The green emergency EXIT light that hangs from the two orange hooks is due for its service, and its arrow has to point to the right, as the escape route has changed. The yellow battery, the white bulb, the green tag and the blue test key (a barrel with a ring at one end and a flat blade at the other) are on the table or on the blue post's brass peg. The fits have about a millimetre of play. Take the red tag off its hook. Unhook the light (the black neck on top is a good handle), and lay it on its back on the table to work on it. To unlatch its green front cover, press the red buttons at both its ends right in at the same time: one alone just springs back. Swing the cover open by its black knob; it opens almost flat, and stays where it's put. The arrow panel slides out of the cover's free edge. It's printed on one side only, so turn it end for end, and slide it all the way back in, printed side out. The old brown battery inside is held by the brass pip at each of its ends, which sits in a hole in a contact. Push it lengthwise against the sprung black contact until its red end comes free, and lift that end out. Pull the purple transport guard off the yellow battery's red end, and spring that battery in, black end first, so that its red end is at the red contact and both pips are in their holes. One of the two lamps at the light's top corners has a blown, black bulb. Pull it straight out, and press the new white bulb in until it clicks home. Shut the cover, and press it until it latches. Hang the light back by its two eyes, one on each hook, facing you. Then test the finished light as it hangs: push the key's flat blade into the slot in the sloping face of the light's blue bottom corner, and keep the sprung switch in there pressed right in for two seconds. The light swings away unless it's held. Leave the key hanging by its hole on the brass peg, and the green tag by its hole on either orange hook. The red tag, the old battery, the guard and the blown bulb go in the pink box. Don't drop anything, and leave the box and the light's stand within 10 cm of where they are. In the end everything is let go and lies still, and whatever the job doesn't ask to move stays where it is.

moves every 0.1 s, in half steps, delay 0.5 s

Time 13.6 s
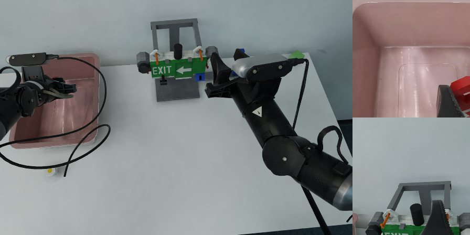C563 R523600337470510595595515528045 L417647349494573568600501507027

R459540528505514492500 L483544545508496501490
R457550530505514492500 L483552547508496501490
R466540523503512492500 L486542539506496499490
R474534518503510492500 L487522527508496499490
R479530512503510494500 L490504519508498501490
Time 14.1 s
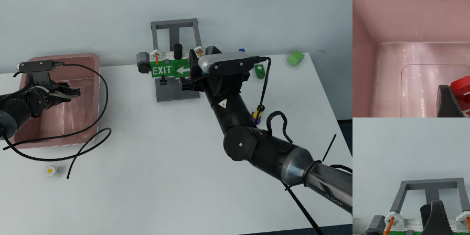C563 R514607345476509597596513523045 L416659354495573568600501507027

R481528510503510494500 L490496517508498499490
R483526508503508494500 L490496515506498499490
R485520507503506494500 L490496515506496499490
R489514505502506496500 L489498513506496499490
R491510505502506496500 L489498509506496501490
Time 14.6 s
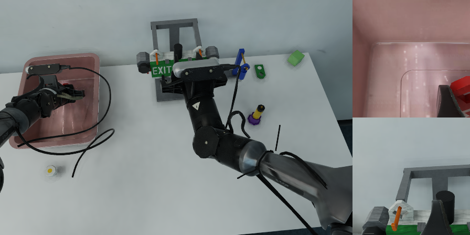C563 R506617349483510598598507516045 L415668358494573568600501507027

R493510505502504496500 L491498505
R493510505502504496500 L496498504
R493510505502504496500
R494506503
hold
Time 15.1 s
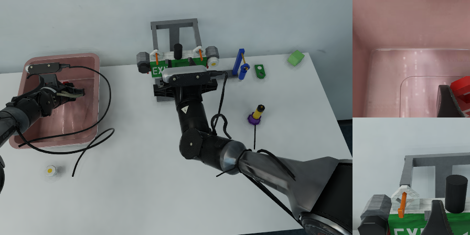C563 R503623351487510599599504512045 L414667360494572570600500508027

hold
R502494502 L500500500500500500514
R502496502 L500500500500500500514
L500500500500500500510
hold
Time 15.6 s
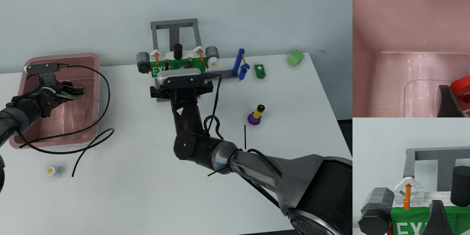C563 R501626351489510599599503511045 L413667360493570571600500509027

hold
hold
hold
hold
hold
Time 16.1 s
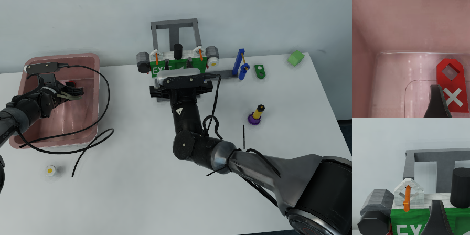C563 R501625351490509599599502510045 L413667360493570571600500509040

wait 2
R502500520502500500500 L501474486
R506502539506502501500 L503448472
R506502545 L503438466
R508502545 L504428460
R504500541504498500500 L505426454
R501502532 L504436456
R497504530 L504436456
R495506528 L504438456
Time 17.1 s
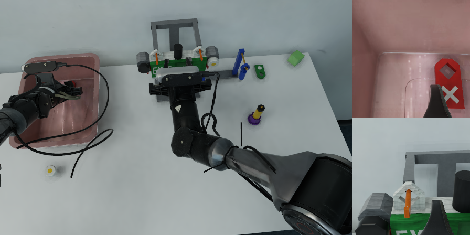C563 R501625354491508599600502509045 L414663359493570571600500509040

R495504526 L504444458
R496504520 L503462468
R497504512 L500482478
R497504506 L500498484
R498504504 L499502486
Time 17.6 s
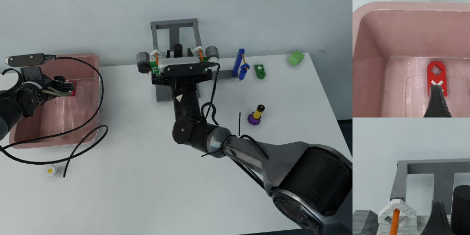C563 R502625362492505600600501508045 L414648353493569572600500509040

R498502504 L499502488
L499500490
L499500490
R500500502500500500460 L501498492
R500500500500500500460 L501500494
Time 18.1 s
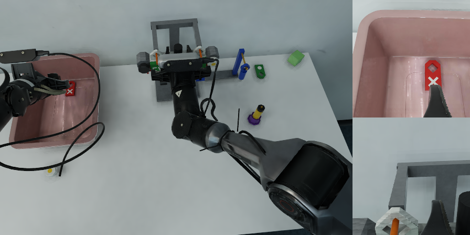C563 R502626364491505599600502508045 L415641349493569572600500509040

R502500500500500500471
R500500500500500500479
R500500500500500500479
R500500500500500500479
R502492500
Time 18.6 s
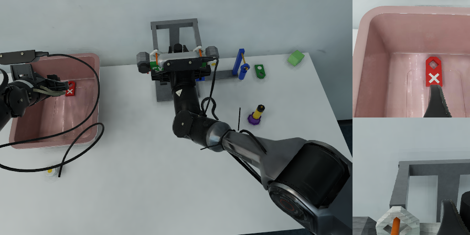C563 R501626364490506599600502510026 L415641348493570571600500509040

R502484500502500500490
R502478498
R502472500
R501474492
R500474484
R500476478
R502474480
R504476480506502501490
R504476478506502501490
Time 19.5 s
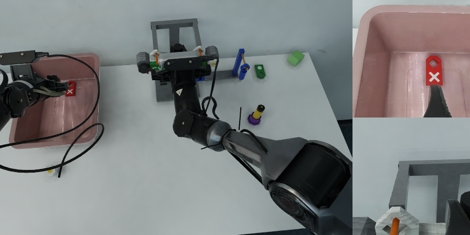C563 R501626365490507599599502510022 L415642348493570571600501509040

R505476474506502501490
R504476478506502501490
R504474484506504501490
R503476488508504503490
R503476490508502501490
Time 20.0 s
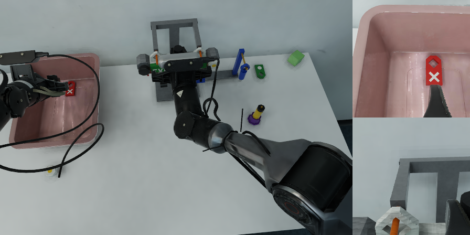C563 R502626363489508599599502511022 L415642348493570571600501509040

R503474490508502501490
R503474490506502501490
R503476494506502501490
R502478496506502503490
R502478498506502503490
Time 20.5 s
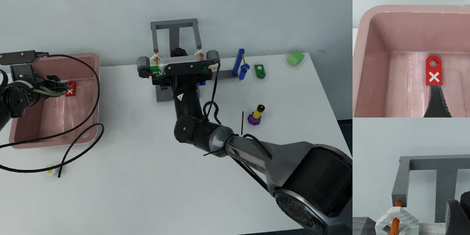C563 R502626361490508599599502510022 L415642348493570571600501509040

R504482500
R504486502
R504492502
R502496502
hold
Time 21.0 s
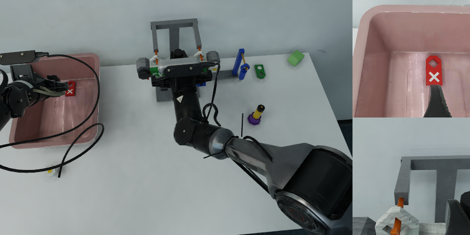C563 R502625360490507599599501510022 L415642348493570571600501509040

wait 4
R500498496500502502490
R501498492
R503498490500506502490
R503502488500506502490
R503506488
R503506488
R505508488
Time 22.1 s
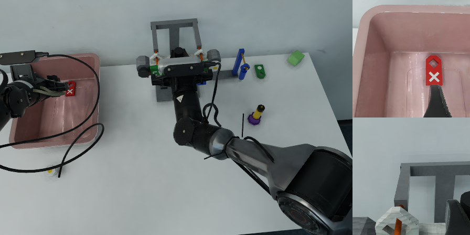C563 R502623359490505599600502509022 L415642348493570571600501509040

R503508488
R503508488
R505508488
R503508488
R503508488
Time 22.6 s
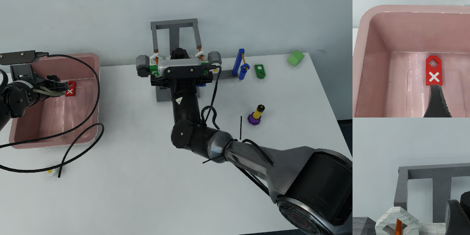C563 R502622358493504600600503507022 L415642348493570571600501509040

R504506484
R504506482
R506506484
R506506484
R506506482
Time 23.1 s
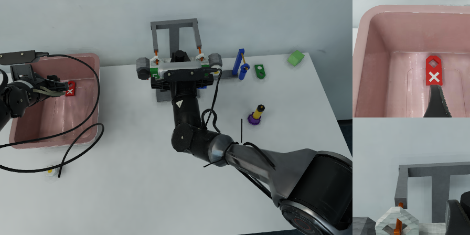C563 R503622356493504600600503507022 L415642348493570571600501509040

R504506484
R503508490
R503510494
R504512496
R504512496
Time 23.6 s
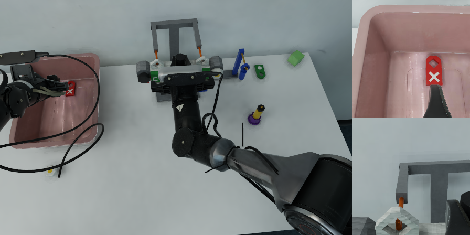C563 R503622353493504600600502507022 L415642348493570571600501509040

R502510498
R502506498
hold
hold
hold
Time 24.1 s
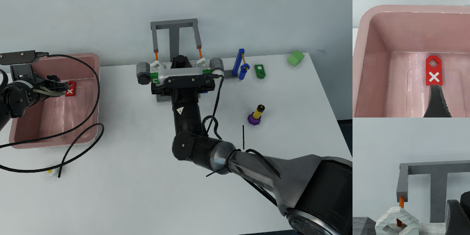C563 R503622352493504600600502507022 L415642348493570571600501509040

hold
hold
R499502472486500499490
R500502442474498497490
R497504431468496497490
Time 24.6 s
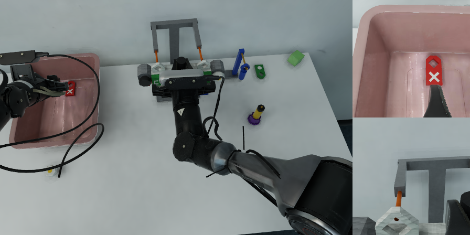C563 R503623351493505600600502506022 L415642348493570571600501509040

R468506435470484501490
R443508442471474507490
R444510458477474508490
R430508473483470508490
R417506482487464511490
R425504488489468511490
R415498485490464515490
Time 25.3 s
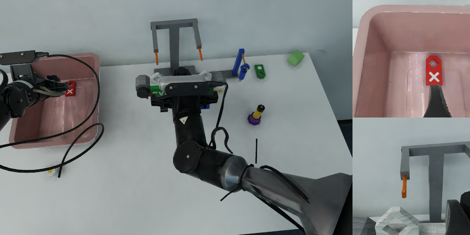C563 R502621341491518598600506508022 L415642348493570571600501509040

R407498483488460515490
R421502486491466511490
R420508480487464509490
R418512474485462509490
R430510477485468507490
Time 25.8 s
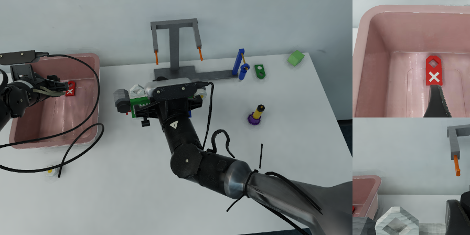C563 R489622335472527592596515525022 L415642348493570571600501509040

R429514469481466504490
R425516462480462502490
R439514468484468502490
R442520460478466500490
R440526452474464495490
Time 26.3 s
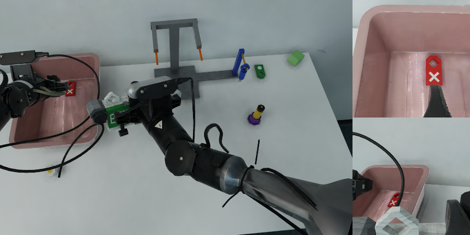C563 R474622330450529581586526544022 L415642348493570571600501509040

R443534442469460491490
R448542437467460485490
R464554436464464478490
R478560440462468474490
R499570446463474466490
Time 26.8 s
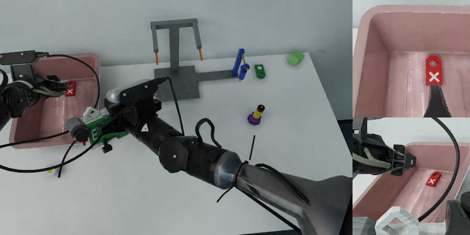C563 R461624322433536565574533558022 L415642348493570571600501509040

R513574449466478462490
R528578457464484460490
R538580462466490456490
R551580469468494455490
R559580472471498453490
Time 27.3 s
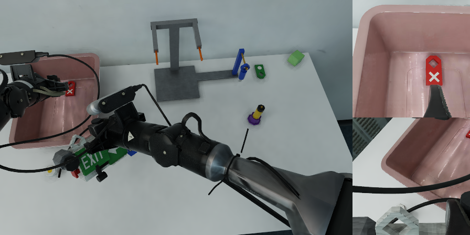C563 R453632309425555537562539568022 L415642348493570571600501509040

R546558480477500466490
R550558485477502466490
R556562483478504462490
R552554485479504466490
R560560484480506462490
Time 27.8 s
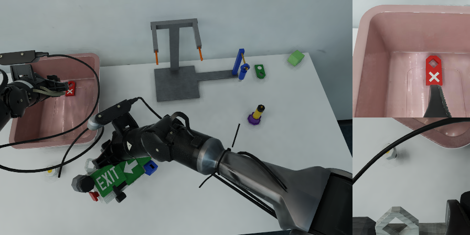C563 R460646300441579517566534567022 L415642348493570571600501509040

R568564483480506460490
R562556484481508464490
R570558481480508460490
R578560480480508456490
R572552481480508460490
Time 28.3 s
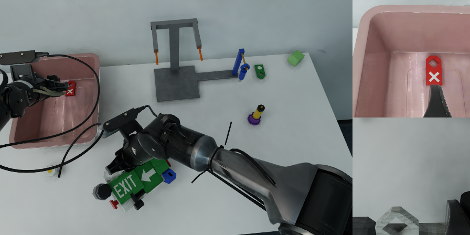C563 R469656297460591509573526563022 L415642348493570571600501509040

R572548483482508462490
R568542483483508464490
R564538484485508466490
R554532483487506471490
R546534484488504475490
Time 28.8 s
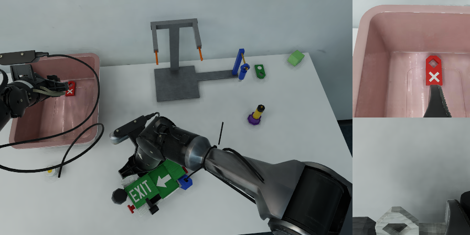C563 R480665295480598504580514558022 L415642348493570571600501509040

R540536486488504479490
R538536484488504481490
R534530483488502483490
R532530483487502485490
R530532485489502485490
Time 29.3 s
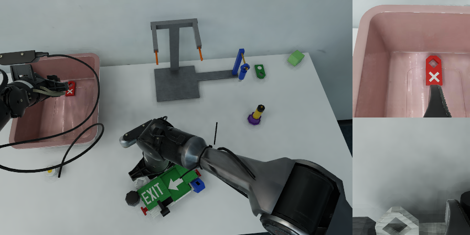C563 R488670294494600501583504555022 L415642348493570571600501509040

R530536485489502485490
R530538485489502487490
R527532487489502487490
R527528487489502487490
R527528487489502487490
